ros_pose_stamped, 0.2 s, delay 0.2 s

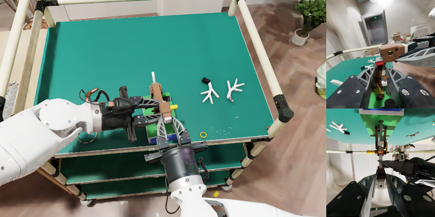R 485 -34 174, 99 15 -3, -15 99 0, 24. L 527 -18 149, 17 -95 -26, -97 -12 -19, 21. Camera 179 6 746, 51 -5 -86, -9 -100 1
right_pose: {position: {x: 0.4846, y: -0.0343, z: 0.1743}, orientation: {x: -0.055, y: 0.716, z: 0.051, w: 0.694}}
right_gripper: {position: 0.0235}
left_pose: {position: {x: 0.5268, y: -0.0177, z: 0.1493}, orientation: {x: 0.555, y: -0.566, z: 0.505, w: 0.343}}
left_gripper: {position: 0.0207}

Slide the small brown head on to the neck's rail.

right_pose: {position: {x: 0.4898, y: -0.0337, z: 0.1742}, orientation: {x: -0.055, y: 0.716, z: 0.050, w: 0.694}}
right_gripper: {position: 0.0000}
left_pose: {position: {x: 0.5268, y: -0.0177, z: 0.1493}, orientation: {x: 0.554, y: -0.566, z: 0.505, w: 0.344}}
left_gripper: {position: 0.0000}
